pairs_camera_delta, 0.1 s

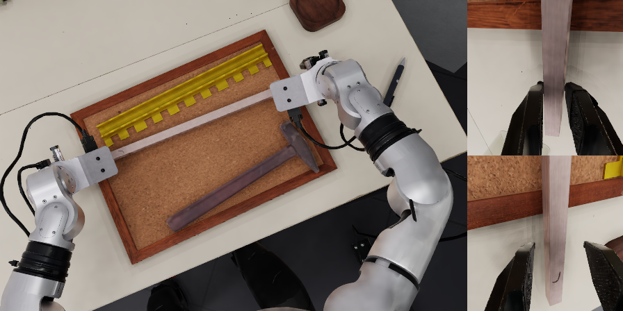R 136 -141 855, -16 -18 97, -34 -91 -23, 40. L -295 34 833, -19 -7 98, 36 92 14, 17. Camera 850, 0 -21 -98

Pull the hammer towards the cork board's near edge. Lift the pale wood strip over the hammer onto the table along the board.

R: position x=+1 y=+1 z=+10 rotation rx=-0.4 ry=+0.2 rz=-0.1 grip=+1 | L: position x=+0 y=+0 z=+0 rotation rx=+0.1 ry=+0.1 rz=+0.0 grip=-15
